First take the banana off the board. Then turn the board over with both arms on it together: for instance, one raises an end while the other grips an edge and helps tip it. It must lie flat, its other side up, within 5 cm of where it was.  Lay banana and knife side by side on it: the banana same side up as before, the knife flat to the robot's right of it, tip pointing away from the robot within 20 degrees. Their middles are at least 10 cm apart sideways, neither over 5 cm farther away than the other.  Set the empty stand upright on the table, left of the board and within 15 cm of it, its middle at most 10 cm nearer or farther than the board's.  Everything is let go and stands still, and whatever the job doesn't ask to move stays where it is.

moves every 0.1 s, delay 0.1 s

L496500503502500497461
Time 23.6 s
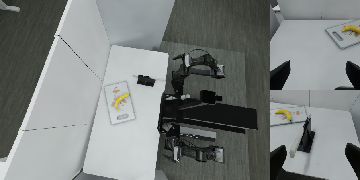C576 R577723356411546502498493600100 L550729210416554510514502599100

L491501507504501493461
L480502516508501485476
L471501524512501480494
L459502536515499475500
L451505545516497471500
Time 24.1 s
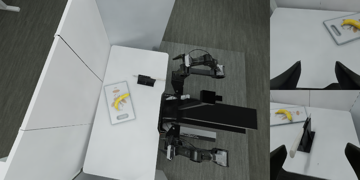C576 R577723356411546502498493600100 L542732216431571516512490599060

L446508552514494472500
L444510557513491474500
L442514560510488477500
L442517561508487479500
L443521563508485481500
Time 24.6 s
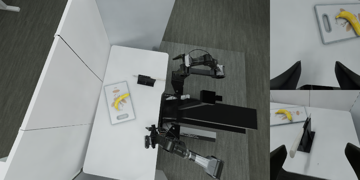C576 R577723356411546502498493600100 L520738237461589522492473596060

L445523564507484483500
L447524565506483485500
L448525565506483487500
L450527564506483488500
L453529563506483489500
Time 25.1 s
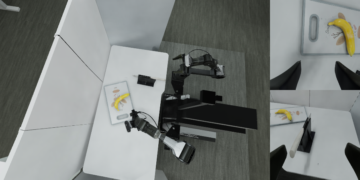C576 R577723356411546502498493600100 L495749263475594521465471589060

L454530563506482491500
L456530563507482492500
L462528558507483493500
L467527552507485494500
L479521538506489496500
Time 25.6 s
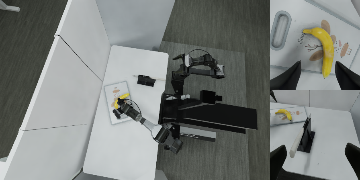C576 R577723356411546502498493600100 L475761286477594524442467574060

L488516528505492497500
L496509517503496498500
L501503511
L504501507
L505501506
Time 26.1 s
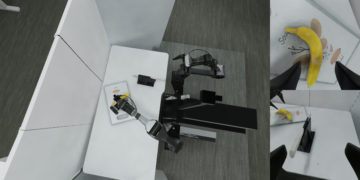C576 R577723356411546502498493600100 L470765292476594526436465569060

L505502505
L505502505
L504502504
L503501503
hold
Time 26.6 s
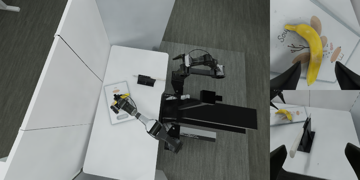C576 R577723356411546502498493600100 L471765293478594526436466569060

hold
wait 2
L498506501
L496511503
L493524507
L490533510
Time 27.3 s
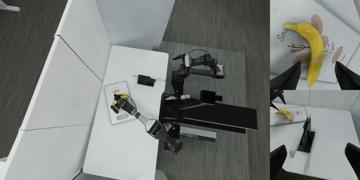C576 R577723356411546502498493600100 L471768294478594525436467569060

L489535511
L489532511
L491521509
L493511507
L495503505
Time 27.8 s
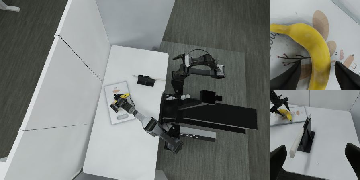C576 R577723356411546502498493600100 L469782296480595525435468569060

L496499504
L496498503
L497498503
L497498502501500501460
L498499501500500500460
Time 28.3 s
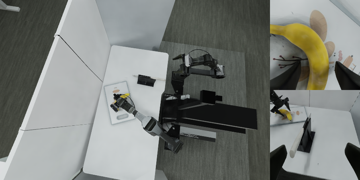C576 R577723356411546502498493600100 L468782297478594526436466569045

L499500500500500500460
L501500499500500500466
L501500499499500500466
L501500499499500500467
hold
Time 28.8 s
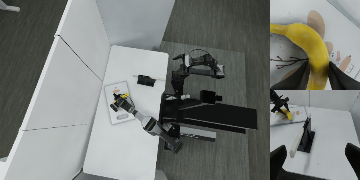C576 R577723356411546502498493600100 L467782298478594526436466569034

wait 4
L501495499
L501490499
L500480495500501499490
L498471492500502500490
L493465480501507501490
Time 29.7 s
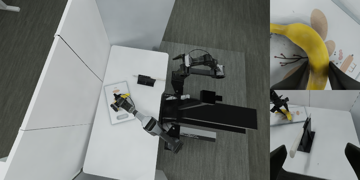C576 R577723356411546502498493600100 L469780297480595524436469570034

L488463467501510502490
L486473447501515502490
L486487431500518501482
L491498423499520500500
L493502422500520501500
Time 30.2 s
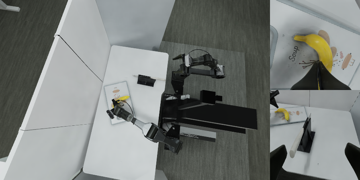C576 R577723356411546502498493600100 L466771276486595528451469582000

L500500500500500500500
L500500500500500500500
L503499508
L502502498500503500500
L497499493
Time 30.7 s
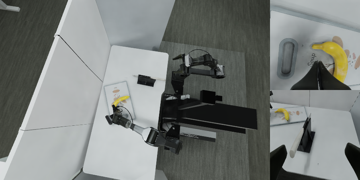C576 R577723356411546502498493600100 L467772270489596528456470585000

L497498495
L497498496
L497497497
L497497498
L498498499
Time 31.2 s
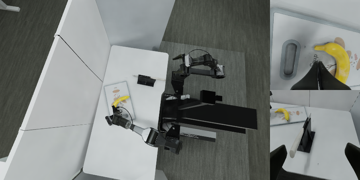C576 R577723356411546502498493600100 L467772269489596527456471585000

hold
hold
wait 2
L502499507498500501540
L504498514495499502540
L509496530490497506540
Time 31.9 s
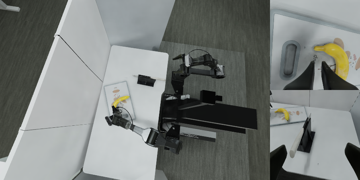C576 R577723356411546502498493600100 L467771270488596527455471584032

L515493547485497510522
L519491556484495514508
L522491557484493516500
L518495542487493514500
L512497528490493512500
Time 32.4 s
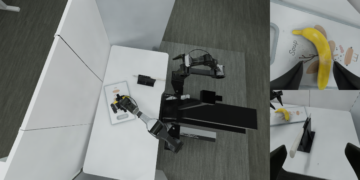C576 R577723356411546502498493600100 L473766292468595508456478587053

L505501512493496507500
L500503502496497503500
L499504498497498501500
L499504497497498500500
L498504497497498500500
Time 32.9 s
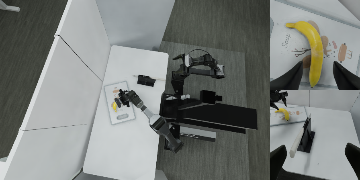C576 R577723356411546502498493600100 L475765295463593504455478586053

L499504497497499500500
L500504498
L500502499
hold
hold
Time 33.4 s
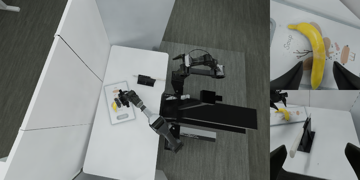C576 R577723356411546502498493600100 L474767294463593501454481586053

hold
L499506503
L497511504
L493524506
L488533508500499501500
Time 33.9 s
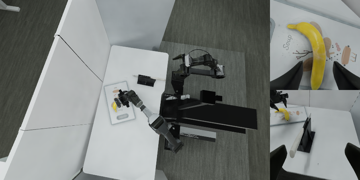C576 R577723356411546502498493600100 L474770294464593500453482587053

L485535508
L484533506
L487522503
L489512502
L491503501
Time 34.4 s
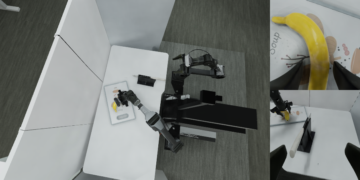C576 R577723356411546502498493600100 L471783297464593499453483587053

L492499500
L494498500
L495498500
L495498500502500501460
L495499500502500501460
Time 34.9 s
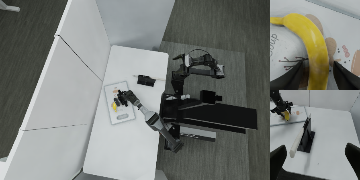C576 R577723356411546502498493600100 L470783297463593499453482586039

L496499500501500501462
L498499500501501500467
L500500500501501500467
L500500501500500500467
hold
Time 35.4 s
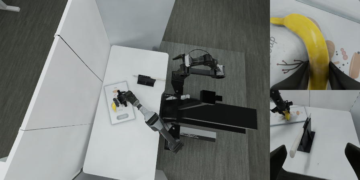C576 R577723356411546502498493600100 L468783297462593500453480586033

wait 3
L501494499
L501489499
L501479496
L501470493
L502465483
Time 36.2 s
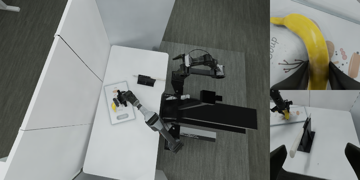C576 R577723356411546502498493600100 L469781296463593500453482586033

L502464474
L506476456500501500490
L509488445
L514498436501503501490
L518501431502503502490
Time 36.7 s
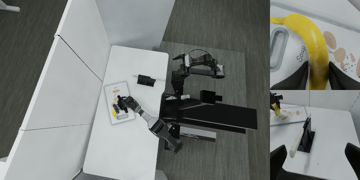C576 R577723356411546502498493600100 L473772277465594498453484587033

L522502429502503503490
L525502428502503503490
L527503428501503503490
L529505429501502503490
L529508434500501503490
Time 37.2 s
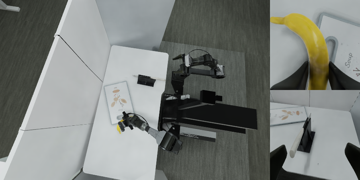C576 R577723356411546502498493600100 L485774245465594500453482587033

L529511439
L523516453500500503490
L518520465
L510521482
L505520494
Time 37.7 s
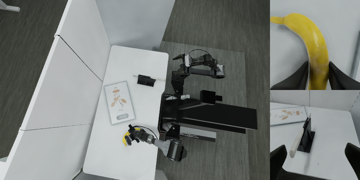C576 R577723356411546502498493600100 L495781225463593499453482586033

L502516500
L503513502
L503509502
L504506501
L504505501
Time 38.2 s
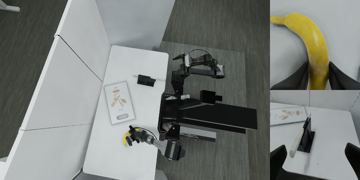C576 R577723356411546502498493600100 L494785225461592500453480586033

L504504501
L505505501
L505505501
L504504501
L502502500
hold
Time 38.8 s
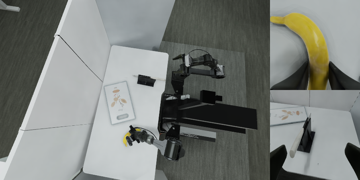C576 R577723356411546502498493600100 L495786225462592500453480586033

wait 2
L501499500500500499522
L501499500500500499522
L503491499500499500517
L505482498
L502471502498500499513
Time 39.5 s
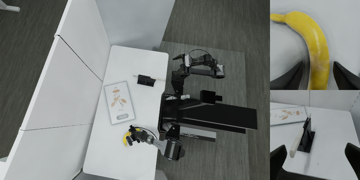C576 R577723356411546502498493600100 L495784226461592501454479586053

L500465506496502497513
L487465521495506493506
L475465533495508490500
L464476545495511486500
L461489551495513482500
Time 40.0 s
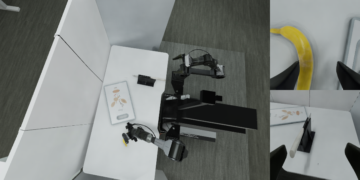C576 R577723356411546502498493600100 L487771233469595497458489590066

L466499548496513482500
L473503543498513483500
L483503531499510487500
L490502523500508491500
L497500513500505495500
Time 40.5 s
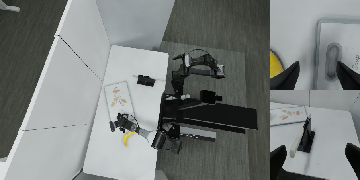C576 R577723356411546502498493600100 L474773248488599497472500596066

L500499508500502497500
L502498505
L502497505
L502497505
L502497505
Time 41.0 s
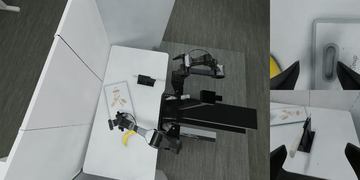C576 R577723356411546502498493600100 L474773249490599497473500596066

L502498504
L501499502
hold
hold
hold
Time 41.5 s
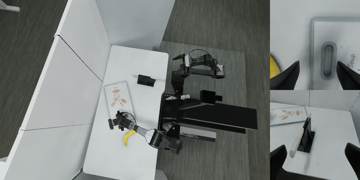C576 R577723356411546502498493600100 L474772250490600497473500596066

hold
L500505500501501499492
L500511501501501498492
L501523501501500496500
L501533500501500495500
L500536499502500494500
L498536499503500495500
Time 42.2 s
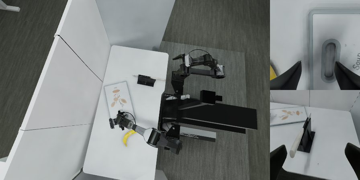C576 R577723356411546502498493600100 L476780251497600498475502597058

L497526499502499497500
L495516498
L494506499
L494502498
L495503498
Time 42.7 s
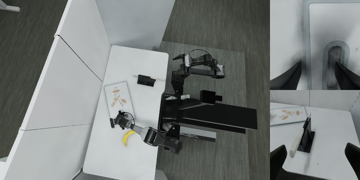C576 R577723356411546502498493600100 L477789252502600499476501597058

L495502498
L495502498
L495502498
L496502497
L498502498
L499502498
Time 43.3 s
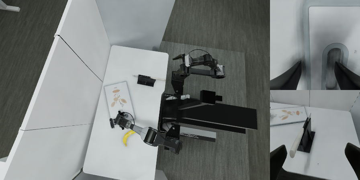C576 R577723356411546502498493600100 L476789252501600500475501597058

L499502498
L499502498500500500460
L499502498500500500460
R497499499500499499500 L499498500501500500460
R495498497500498498500 L499494501501500500463
R489495494500496496470 L498485500500502502462
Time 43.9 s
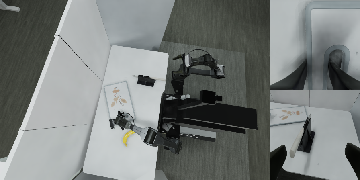C576 R576723356412547501498493600100 L476789251501600500474500597038

R483491492500494494470 L496477499499503504462
R474486489500492494484 L491463497498506508490
R467484487499491493500 L487450495496509513490
R459482486498489493500 L479437494495513520490
R453482485497488492500 L473429496495516525490
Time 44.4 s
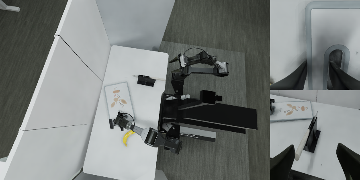C576 R567720351418557491485495599070 L474783247495600495480504598038

R449482486496487493500 L469428505497518528490
R447483486495487494500 L467428513498519530490
R446483486495486497500 L467429520501519531490
R446482487494487499500 L467429523502519531490
R446484488494487499500 L468429526504519531490
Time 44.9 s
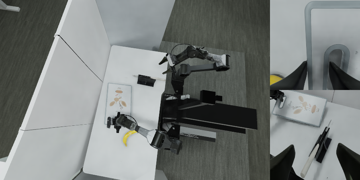C576 R546713344428564472466503594070 L464768247465593491507511599038

R445486489494487499500 L470429528505519532490
R444488489493487500500 L473428531507519532490
R445490489492487501500 L475426534508519532490
R446491488492486501500 L478424537508520531490
R447493487492485501500 L481423538508520531490
